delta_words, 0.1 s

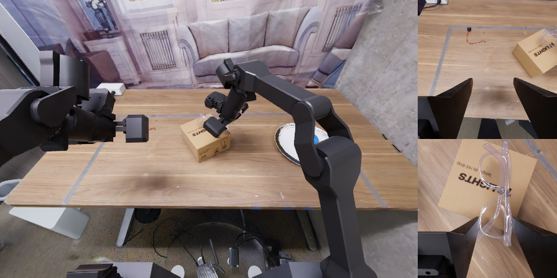R 38 414 448, -26 94 21, 62 0 78, 46. L -237 309 314, -2 77 64, 100 0 3, 61. Camera 542, -1 73 69, 100 1 0

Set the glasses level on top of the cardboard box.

R left 24 down 1 away 2 tipaway 1 cw 5 tipleft 1 close 4 L right 0 close 1
